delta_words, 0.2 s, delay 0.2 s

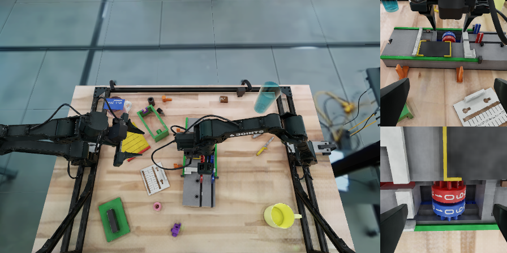R 59 847 260, 1 100 0, 6 0 100, 81. L -187 742 272, 85 53 1, 1 0 -100, 80. Camera 937, -1 91 42, 100 1 0

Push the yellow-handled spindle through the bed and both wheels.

R right 25 up 42 cw 7 close 50 L right 0 tipaway 0 open 1
